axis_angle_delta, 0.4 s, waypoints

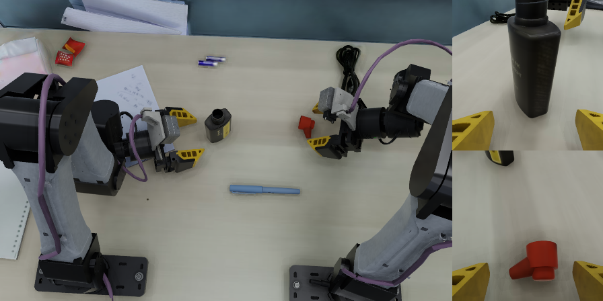R 306 -181 36, 13 80 -58, 98 -17 -3, 65. L 274 62 29, 29 -94 -19, -95 -30 4, 64. Camera 14 -15 796, 29 2 -96, 5 -100 0

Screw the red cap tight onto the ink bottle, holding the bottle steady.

right position: 0.5 1.1 -2.2; rotation: -0.28 -0.93 -0.25 1.3; gripper: 6.6
left position: 1.0 -1.9 0.4; rotation: -0.09 -0.90 0.42 1.6; gripper: 6.4
